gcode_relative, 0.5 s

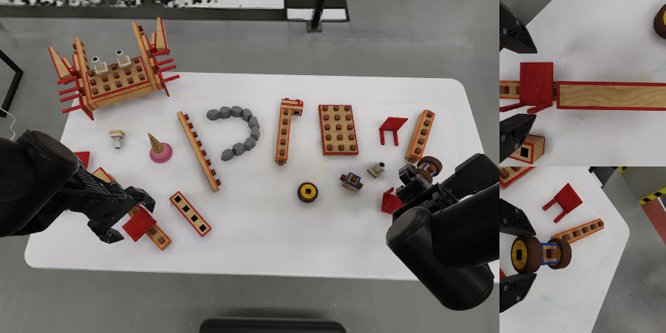R 460 -307 96, 56 -45 -70, -73 -67 -14, 51. L 353 357 56, -3 -3 -100, 75 -67 0, 79. Camera 213 86 740, 39 1 -92, 2 -100 0

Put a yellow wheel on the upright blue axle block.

T1 G91 G1 X11.6 Y-42.4 Z-26.0 A-10.9 B-2.3 C2.3 S10.2
T2 G91 G1 X0.0 Y0.0 Z0.0 A0.0 B0.0 C0.0 S79.5
